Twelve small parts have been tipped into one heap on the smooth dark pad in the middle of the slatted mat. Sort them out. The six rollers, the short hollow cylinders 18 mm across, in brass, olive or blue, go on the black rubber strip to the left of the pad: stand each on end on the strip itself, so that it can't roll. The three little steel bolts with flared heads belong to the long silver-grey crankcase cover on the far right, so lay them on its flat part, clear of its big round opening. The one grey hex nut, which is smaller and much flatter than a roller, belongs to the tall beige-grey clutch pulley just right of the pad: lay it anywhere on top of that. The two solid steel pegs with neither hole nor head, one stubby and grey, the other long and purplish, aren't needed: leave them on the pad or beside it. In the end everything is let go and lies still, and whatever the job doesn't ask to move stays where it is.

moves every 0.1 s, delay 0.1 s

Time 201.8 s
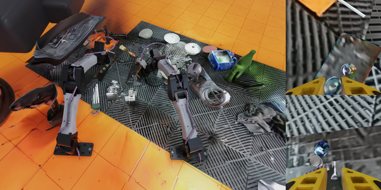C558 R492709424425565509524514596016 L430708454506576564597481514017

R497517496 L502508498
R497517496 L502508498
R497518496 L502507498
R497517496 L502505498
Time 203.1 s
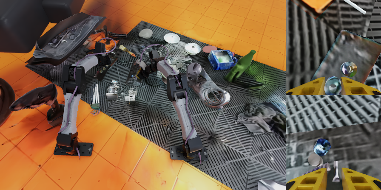C558 R491712423425566508523515596016 L431710453505576564597481514017

R503504502499501500489 L499501500500500500514
R505504505500501500489 L499501500500500500509
R505503503 L499500500
R505504502
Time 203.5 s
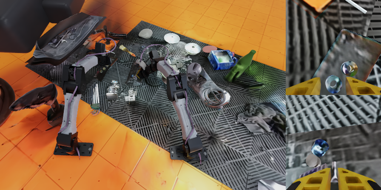C558 R491713424424565508523515596007 L431710453505577564597481514027

R506489501
R508474500
R510463500
R510449498500501499500
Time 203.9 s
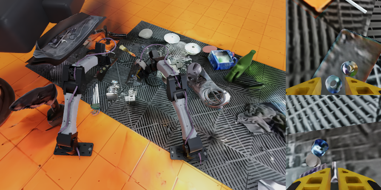C558 R491711424425566507523516596007 L431710453505577564597481514026

R511442497500502500500
R511454495
R516454494498505500500
R520446494498507501500
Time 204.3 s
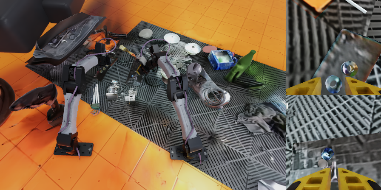C558 R492703424426566507524517596007 L431710453505577564597481514026

R519439496500508501500
R524428496502508502500
R529424495503509502500
R532427494502509502500
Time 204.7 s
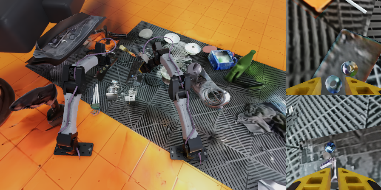C558 R496695423427568508529520593007 L431710453505577564597481514026

R538432493501510502500 L499496499
R541437492500510502500 L499493498
R541440491500510502500 L498491497
R543442489501509502500 L498488496
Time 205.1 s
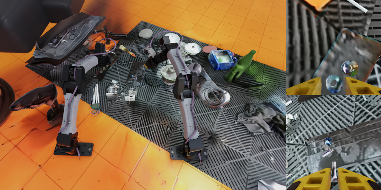C558 R506685423428568513537522590007 L431711453505577564597482514026

R543442488502509502500 L498483496
R542444487502508502500 L499478497
R544448485501508502500 L498474496
R544452485501508502500 L497471495
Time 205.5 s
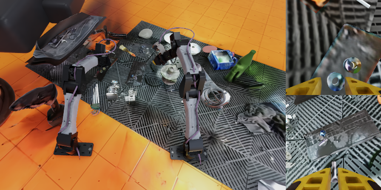C558 R520677423429568518546525585007 L431712452505578563597482515026

R543451484502508502500 L497469495
R543449483504507502500 L497466495502500499510
R543449482505507502500 L497466495502500499510
R542453481504506502500 L497466494502500499506
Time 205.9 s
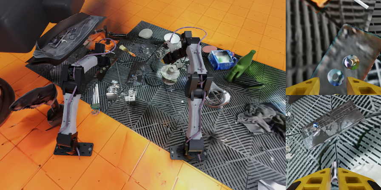C558 R534673422432569522554528579007 L431710451505578563597482515033

R542459480503506502500 L503468489500500499500
R542463479502506502500 L509470485499501499500
R539462480503505502500 L514472482498502499500
R539461479504506502500 L520474480497502499500
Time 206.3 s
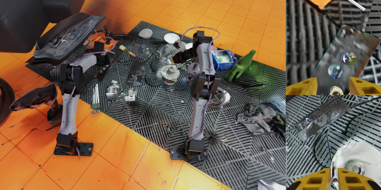C558 R549671420434571526561530573007 L431707449505578562597482515036

R539461479505506502500 L526476478496502499500
R537465479504506503500 L527478477495502500500
R537468478504506503500 L526479477495501500500
R537470478503506503500 L524477479496500500500
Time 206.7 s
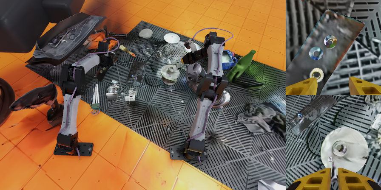C558 R563669418437571531567531568007 L439706444507582557598482513036

R534471478504505502500 L521474482497499499500
R535473479504505502500 L522472484498500499492
R535476480504506502500 L524470485498500499493
R534478481504506502500 L523471486498500499500
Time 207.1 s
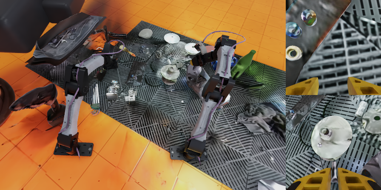C558 R577670415439572534572532561007 L446708438508586551598484512031

R535483483503506502500 L524474485498500499500
R534488483502506503500 L524480482496500500500
R533492485502506503500 L522485482495499500500
R533501488501507503500 L523486482495499500500
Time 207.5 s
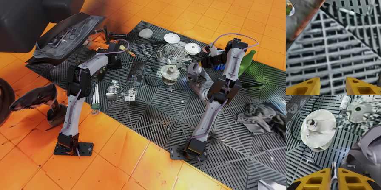C558 R590670412443572540577531555007 L455704434510587549598483511029

R533507491500507503500 L523493482494500501500
R532511492500506503500 L521500480493500502500
R532516496500506503500 L521505480492500502500
R532517499501507501500 L521508479491500502500
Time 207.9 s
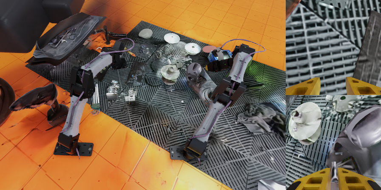C558 R602677409444572541581535548007 L463701431512588547598482510029

R531514501503507500500 L520508480491500502500
R527512504503506499500 L519506481491500502500
R523513505502506500500 L516505481492499502500
R519514506501506501500 L513504483492499502500
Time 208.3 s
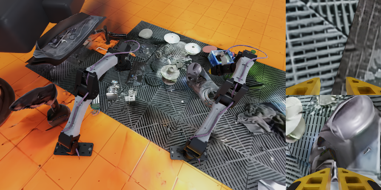C558 R610686411446572544583536543007 L471703427512590542598482510029

R515508505501505500500 L510505483493499502500
R514500503502505499500 L507504486494500502500
R512495503502504499500 L505505487494500502500
R511494502502504499500 L505504489495500502500
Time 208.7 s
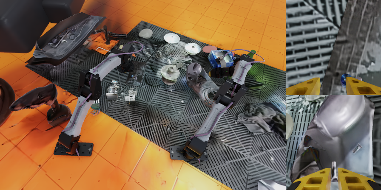C558 R613693413447573544584537540007 L475704425512592538598483511029

R510496501502504500500 L506504490495500501500
R509497500501504500500 L506505489495500501500
R508497500501504500500 L506505489495500501500
R508497500501504500500 L506505489495500501500
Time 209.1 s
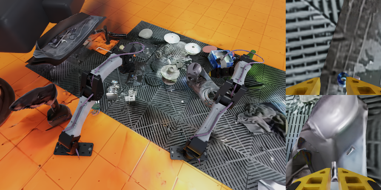C558 R615695414449573546585536538007 L476705424511592537598484511029

R507497499500503501500 L505503490495501501500
R506495497 L503502491496501501500
R505492497 L502501491496500501500
R504488495 L501501491496500501500
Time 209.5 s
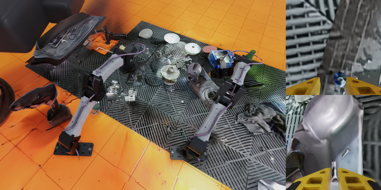C558 R616698415449573546585536538007 L478706424511593536598484511029

R504485496 L501501491496500501500
R504485496 L501501492496501501500
R504486497 L501502492497501501500
R502486498 L501502494
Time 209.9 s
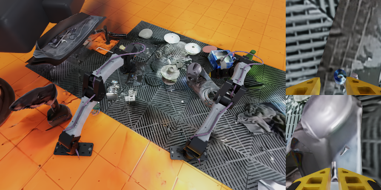C558 R617698415449573547586536536007 L478705423511593534598485511029

R500488499 L500502496
R498489500 L499501498
R498489501 L498501499
R498490501
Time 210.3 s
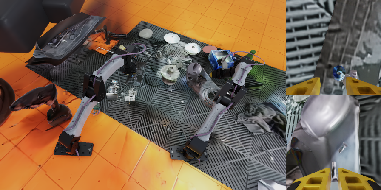C558 R618697414450573547586537535007 L478706422511594533598485511029

R498491501
R499493501 L500497502
R499497501 L500496503
R498502501 L500495503
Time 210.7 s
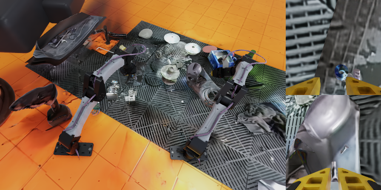C558 R618694414451572548586535536007 L478707421510594531598486511029

R499504501 L500496503
R499504500 L500496503
R499503500 L501496502
R499503500 L501496502
R499504500 L501496502
R500503500 L500496501
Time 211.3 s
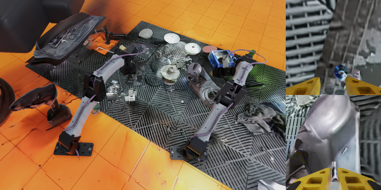C558 R618694414450572548586535536007 L478707421510594532598486511029

R500504500 L501496501
R500504500 L501497501
R500503500 L500497501
R500503500 L500497501
R497513503 L502502503501499497500
R495521506 L504507506501499496500
R496520505 L504508505500499496500
R499512507502500497500 L505506505501500495500
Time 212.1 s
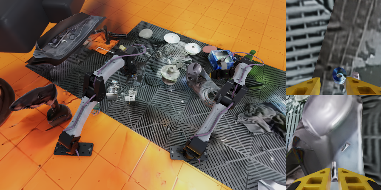C558 R617699413448572546585540534007 L479708422512594532598484511029

R500507509504499496500 L504509504500500495500
R499507508503499496500 L502511502500500495500
R500502507504499496500 L502505503500499496500
R501501507504500496500 L502502502501499497500
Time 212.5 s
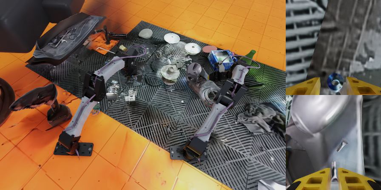C558 R616705414448572546585540534007 L480712422515593532598481510029

R500502505503500497500 L503500502
R500496505503500497500 L502501501
R501496505503499496500
R501498504502499496500 L501501499
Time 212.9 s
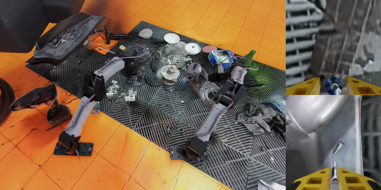C558 R616707415448571547585539535007 L481713423516593533597479510029

R500499503502500496500
R500500502501500497500
R500499502500500497500
R500499502500500497500 L500498499
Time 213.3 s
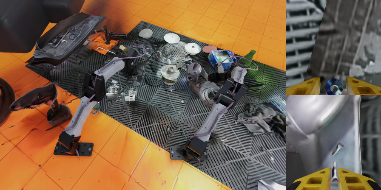C558 R616707415448571548585538535007 L481713423517593533597479511029

R500499502500499497500 L500498499
R500499502500499497500 L500497498
R500499501500500497500 L500497498
L500498499
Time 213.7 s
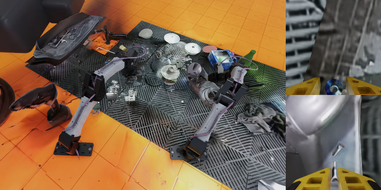C558 R616707415448571548585538535007 L481713423517593533597478511029

hold
hold
hold
hold
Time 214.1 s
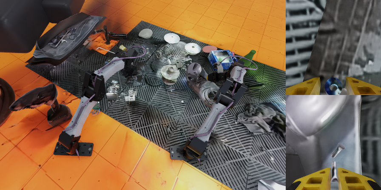C558 R616707416450572548586536536007 L481713423517593533597478511029

hold
hold
hold
R501500499500500500508 L500499500500501500482
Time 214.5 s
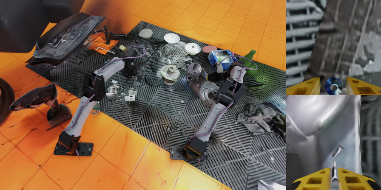C558 R616707416450572548586536536007 L481713423517593533597478511029

R501500499500500500508 L500499500500500500482
R501499499500500500507 L500499500500501500490
R502499499 L500499500500501500495
R508487495 L497484501500500500495
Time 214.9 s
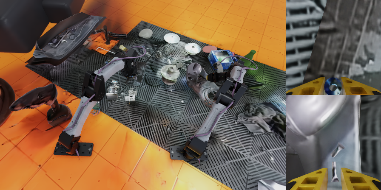C558 R616707416450572548586536536015 L481713423517593533597478511017

R514475492 L495470502500500500495
R514467492500501499500 L493464502502500500505
R513472489 L491472501503501502500
R503486487494503501540 L482489497501501505500
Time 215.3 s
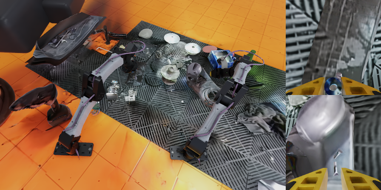C558 R619696416454572551588531536015 L482701424520591537596475510017

R496485490493503500540 L478492499502502505500
R492482494494504498525 L470491502506502506500
R491472496496505496506 L467485508510502505500
R484461497498506494500 L462482514514503504500
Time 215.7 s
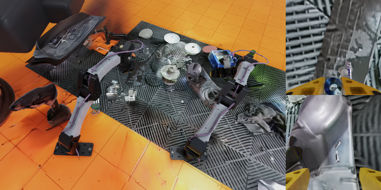C558 R620693412456576548590533530058 L476699420516592535598480508017

R478458498498507493500 L460481519517503503500
R473461499498508492500 L460487519517504503500
R473466501498509491500 L462491519517504504500
R474472502498509491500 L467494519517504504500
